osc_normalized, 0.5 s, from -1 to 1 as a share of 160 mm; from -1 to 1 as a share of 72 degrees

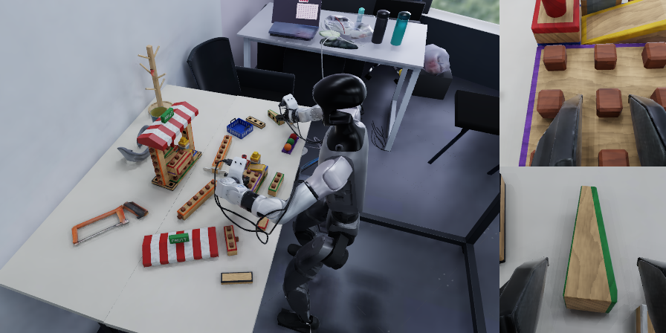R 282 -406 46, 72 -49 -50, -56 -83 0, 49. L 303 41 74, -7 -86 -51, -100 9 -1, 24. Camera 13 864 972, 23 -68 -70, -95 -31 0

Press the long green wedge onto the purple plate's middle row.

[0.071, -0.047, -0.128, 0.005, 0.009, 0.008, -0.22, 0.000, 0.004, -0.014, 0.008, 0.001, 0.001, 0.38]
